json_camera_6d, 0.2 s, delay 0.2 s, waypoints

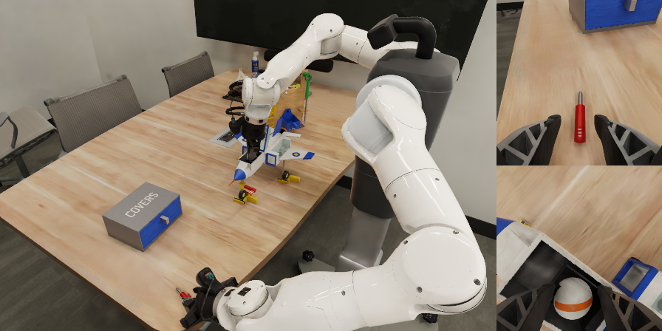R 12 -39 1116, -12 71 69, -11 -70 70, 41. L -135 314 777, -59 16 79, 70 -40 60, 31. Camera 744, 0 -83 -56
{"right": {"position": [0.012, -0.039, 1.116], "rotation": [-0.986, -0.007, -0.164, -0.112, -0.704, 0.701], "gripper": 0.041}, "left": {"position": [-0.135, 0.314, 0.777], "rotation": [-0.410, -0.903, -0.128, 0.696, -0.401, 0.596], "gripper": 0.031}}

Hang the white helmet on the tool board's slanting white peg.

{"right": {"position": [0.013, -0.035, 1.117], "rotation": [-0.987, -0.008, -0.158, -0.107, -0.704, 0.702], "gripper": 0.000}, "left": {"position": [-0.135, 0.313, 0.777], "rotation": [-0.411, -0.903, -0.128, 0.695, -0.401, 0.596], "gripper": 0.031}}
